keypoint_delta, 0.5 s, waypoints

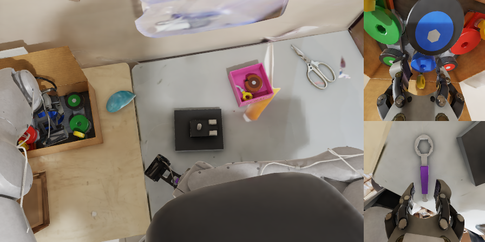R 15 1046 58, -10 99 7, 58 0 82, 50. L -401 1015 275, -4 100 7, -92 -1 -40, 61. Camera 1088, 0 97 23, 100 0 0

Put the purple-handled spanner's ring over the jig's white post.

R499500500498500496503500503 L500510500537500515462500483
